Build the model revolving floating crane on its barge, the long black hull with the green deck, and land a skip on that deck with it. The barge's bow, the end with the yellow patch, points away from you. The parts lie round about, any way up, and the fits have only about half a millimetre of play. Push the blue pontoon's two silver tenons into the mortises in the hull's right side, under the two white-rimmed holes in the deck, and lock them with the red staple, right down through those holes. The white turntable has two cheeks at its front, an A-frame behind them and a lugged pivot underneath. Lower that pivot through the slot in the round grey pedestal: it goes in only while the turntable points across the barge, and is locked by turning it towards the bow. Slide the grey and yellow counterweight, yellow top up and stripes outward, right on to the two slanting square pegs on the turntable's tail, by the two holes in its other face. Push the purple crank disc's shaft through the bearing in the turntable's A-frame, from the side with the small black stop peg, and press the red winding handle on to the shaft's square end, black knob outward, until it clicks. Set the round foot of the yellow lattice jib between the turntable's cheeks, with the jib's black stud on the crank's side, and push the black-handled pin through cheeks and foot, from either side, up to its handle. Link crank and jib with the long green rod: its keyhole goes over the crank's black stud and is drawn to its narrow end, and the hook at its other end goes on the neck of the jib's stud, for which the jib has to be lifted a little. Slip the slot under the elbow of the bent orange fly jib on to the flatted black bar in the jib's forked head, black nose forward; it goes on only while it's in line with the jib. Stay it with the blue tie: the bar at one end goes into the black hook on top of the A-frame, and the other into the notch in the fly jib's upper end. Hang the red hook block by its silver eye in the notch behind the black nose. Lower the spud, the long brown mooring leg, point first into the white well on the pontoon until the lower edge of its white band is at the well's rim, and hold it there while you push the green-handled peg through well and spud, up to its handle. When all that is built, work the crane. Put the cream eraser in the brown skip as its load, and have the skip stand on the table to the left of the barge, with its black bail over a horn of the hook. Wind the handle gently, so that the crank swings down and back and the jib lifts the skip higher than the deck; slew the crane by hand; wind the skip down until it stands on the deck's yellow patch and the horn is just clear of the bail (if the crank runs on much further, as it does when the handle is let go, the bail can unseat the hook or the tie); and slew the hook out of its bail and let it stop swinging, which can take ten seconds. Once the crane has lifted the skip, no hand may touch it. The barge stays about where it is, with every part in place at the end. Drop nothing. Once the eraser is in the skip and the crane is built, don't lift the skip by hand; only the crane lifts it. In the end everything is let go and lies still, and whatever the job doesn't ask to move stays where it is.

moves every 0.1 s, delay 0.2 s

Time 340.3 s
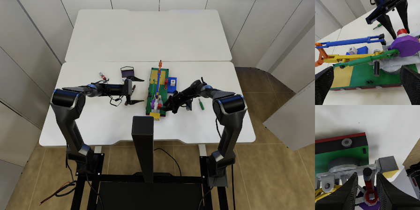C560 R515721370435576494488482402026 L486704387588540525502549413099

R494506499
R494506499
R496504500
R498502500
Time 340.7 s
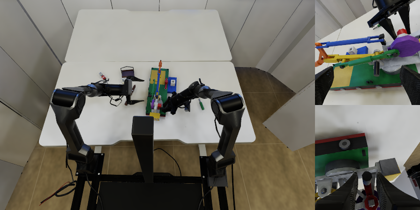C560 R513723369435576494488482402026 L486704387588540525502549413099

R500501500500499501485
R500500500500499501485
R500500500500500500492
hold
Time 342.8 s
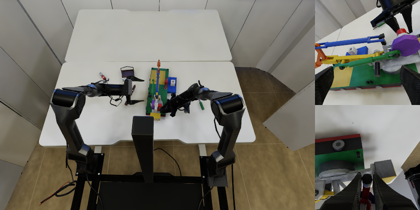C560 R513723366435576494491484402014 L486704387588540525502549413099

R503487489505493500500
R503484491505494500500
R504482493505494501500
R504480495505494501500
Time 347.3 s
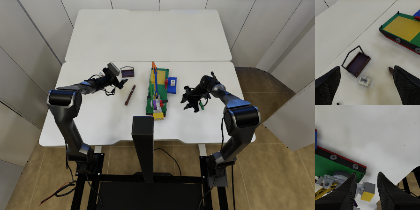C560 R543715371470595507535518408031 L451709419544552573572528437076

R526495531532484482515 L455513520486465487485
R521488532533482483511 L457514519486465487489
R514479532534481485516 L461514518486465487485
R510473531534481487511 L464513518486465487489
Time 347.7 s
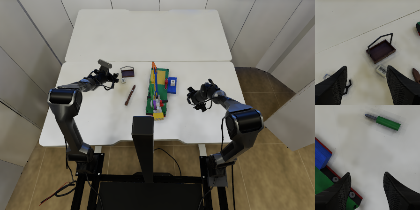C560 R554718378489594533556533424050 L437713426520561577594511466055

R503466528533479489515 L468511518485465488486
R497462525533478490511 L471510517485466488491
R492459518533477491515 L475508515485466488500
R489457513532476491511 L480508513484467488500
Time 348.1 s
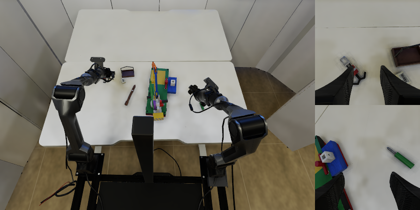C560 R558710389492577563578544456072 L423719433496574567599496510034

R484456504531474492516 L486506511484468488500
R481455498530473492511 L490504508483469488500
R477459487528472492512 L493505505485472489500
R474463479526471492507 L494507503486476491500
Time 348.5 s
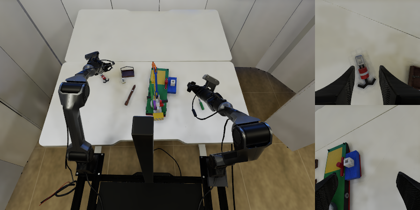C560 R557700392483558580590543489090 L416722437484584551590491543034

R473471469524469490500 L494517504490484494500
R472477462522468488500 L493525506494490497500
R472489453519467486500 L495519504498495498500
R473497447516468486500 L496508503
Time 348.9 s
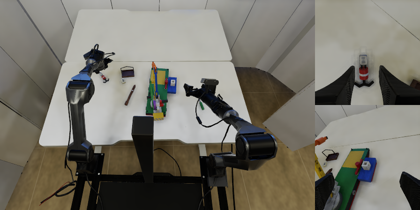C560 R551690386462539584591530527099 L415726439481592534576492564034

R475505447512470487500 L497498503
R477510449509473489500 L499495504
R480510457507478493500 L499495504
R482509463505482496500 L499495504
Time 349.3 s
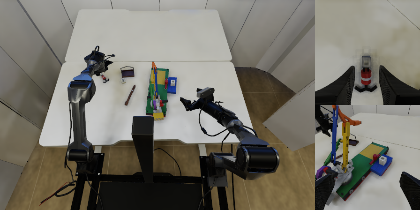C560 R543691370440536572578507562099 L414731438481593531574493566034

R487503476503488499500 L500496504
R491498486502493500500 L500497503
R494496492502497502500 L500498502
R495495494501498502500
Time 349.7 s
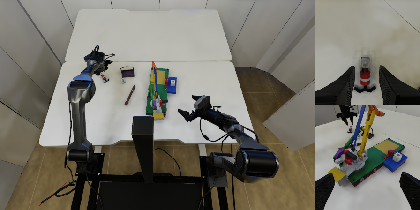C560 R540694363433538564569501572099 L414730439481593532574492567034

R495496494501498503500
R495496495501498503500
R496497495501498502500
R497497497
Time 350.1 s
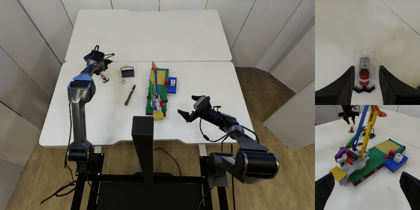C560 R539694362432538563568500573099 L414729439481593532574492567034

R499498499
hold
hold
hold
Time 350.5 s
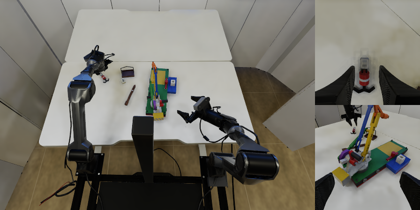C560 R538693361431536563567500574099 L414729439481593532574492567034

hold
L498509501497500500500
L496516503495500500500
L496517501494500500500
L496517498493501500500
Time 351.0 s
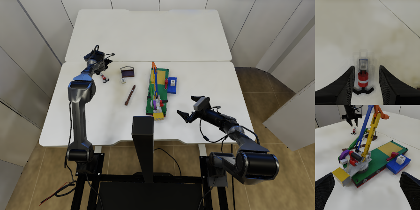C560 R538693361431536563567500574099 L414730441481593533573491567034

L497515497494501500500
L497512498494501501500
L497511498495501501500
L497509497495501501500
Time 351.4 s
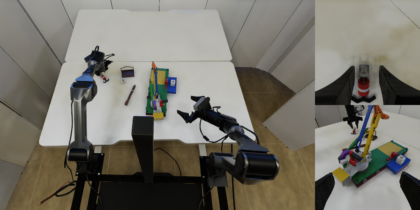C560 R538693361431536563567500574099 L412735442481594528573494568034

L498509497496501500500
L498509498495501500500
L498509498495501500500
L498507496496501500500
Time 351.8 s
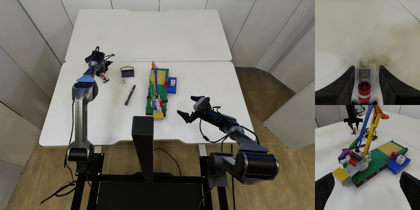C560 R538693361431536563567500574099 L412738443481595525573496568034

L499505495497501501500
L499503496498501501473
L500503496498501501473
L500503496498501501487
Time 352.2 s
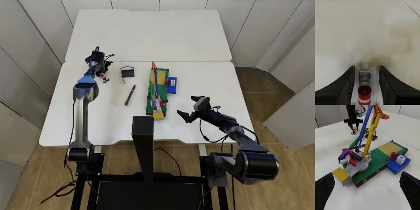C560 R538693361431536563567500574099 L411740442481595524573497568028

L500503496498501501493
L500502497498501501493
L500502497498501500493
L499501497
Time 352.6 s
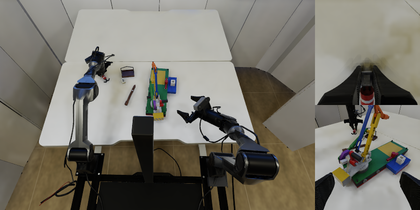C560 R538693361431536563567500574099 L411740442481595523573498568015

L499501498
hold
hold
hold
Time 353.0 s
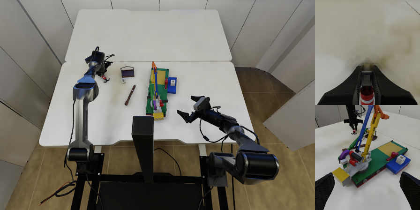C560 R538693361431536563567500574099 L411740442481596523574498567015

hold
hold
hold
hold
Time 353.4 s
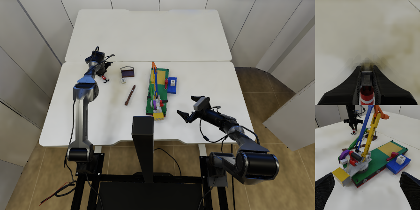C560 R538693361431536563567500574099 L411740442481596522574499567015

R501493507499504503500 L501487501501501501490
R503487514499507506500 L501474501501503502490
R504475525499512513500 L500468501503509506490
R505464534499515518500 L498462502505516510490
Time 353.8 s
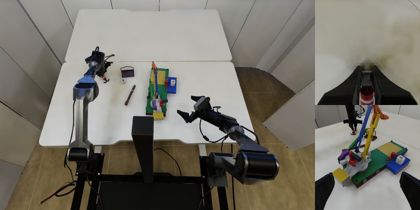C560 R538692362431535564568501573099 L411740441481596521574500567015

R504457541495518523500 L497460503508523514490
R503455544492520527500 L500462504509529517490
R502463540487522529500 L505463504510533518490
R501473536483522529500 L509463503511535518490
